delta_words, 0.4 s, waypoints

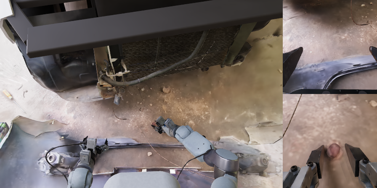R 86 1462 554, -51 71 48, 65 -5 76, 36. L -231 1242 392, 8 58 81, 99 3 -11, 101. Camera 1472, 0 88 47, 100 0 0

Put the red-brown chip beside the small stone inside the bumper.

R left 1 away 1 tipaway 0 open 1
